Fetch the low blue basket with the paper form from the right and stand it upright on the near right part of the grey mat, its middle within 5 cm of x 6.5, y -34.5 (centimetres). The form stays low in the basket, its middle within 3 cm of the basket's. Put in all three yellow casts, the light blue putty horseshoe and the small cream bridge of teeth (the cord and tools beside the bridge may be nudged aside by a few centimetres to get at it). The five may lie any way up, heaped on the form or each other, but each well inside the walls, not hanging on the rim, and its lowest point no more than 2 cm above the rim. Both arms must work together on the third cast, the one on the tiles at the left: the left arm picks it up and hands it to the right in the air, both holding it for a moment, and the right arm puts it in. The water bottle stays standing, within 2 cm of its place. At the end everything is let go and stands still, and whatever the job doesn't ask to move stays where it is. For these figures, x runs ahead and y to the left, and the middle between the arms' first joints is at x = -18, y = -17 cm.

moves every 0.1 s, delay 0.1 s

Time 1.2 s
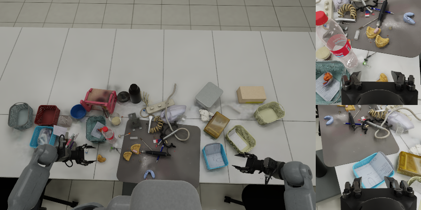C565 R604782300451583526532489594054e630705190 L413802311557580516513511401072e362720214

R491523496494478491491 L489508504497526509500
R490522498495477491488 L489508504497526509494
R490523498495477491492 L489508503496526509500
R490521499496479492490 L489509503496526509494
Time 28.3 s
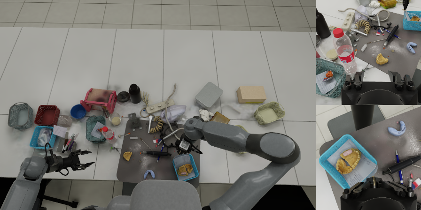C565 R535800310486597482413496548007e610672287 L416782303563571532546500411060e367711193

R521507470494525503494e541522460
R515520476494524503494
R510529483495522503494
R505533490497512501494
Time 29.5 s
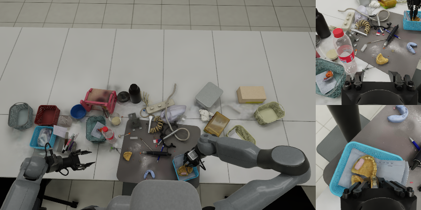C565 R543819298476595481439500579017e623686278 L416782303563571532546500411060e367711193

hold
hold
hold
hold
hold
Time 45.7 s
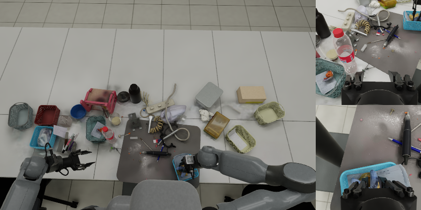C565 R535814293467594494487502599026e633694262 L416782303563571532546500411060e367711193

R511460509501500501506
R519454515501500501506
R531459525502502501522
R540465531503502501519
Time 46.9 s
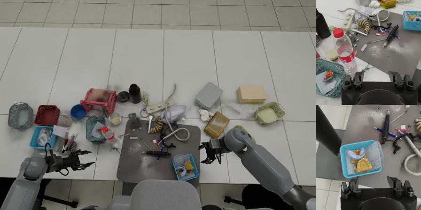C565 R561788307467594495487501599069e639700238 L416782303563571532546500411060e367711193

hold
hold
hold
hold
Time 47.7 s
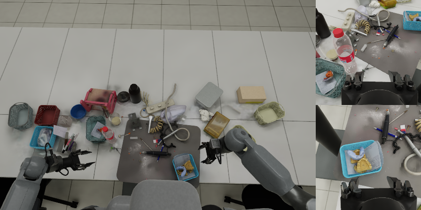C565 R561788307467594495487501599069e639700238 L416782303563571532546500411060e367711193

hold
hold
hold
hold
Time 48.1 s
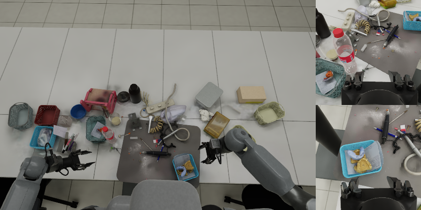C565 R561788307467594495487501599069e639700238 L416782303563571532546500411060e367711193

done
